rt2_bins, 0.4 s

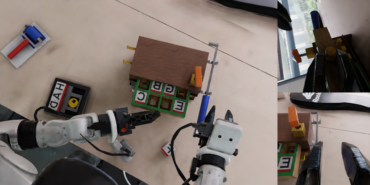R 307 -131 161, 89 21 -40, 23 -97 2, 28. L 241 -12 96, 65 -72 -23, -7 25 -97, 14. Camera 146 -27 832, 17 10 -98, 50 -87 0

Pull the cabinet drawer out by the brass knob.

0 128 128 128 128 128 128 169 119 126 128 128 128 128 255
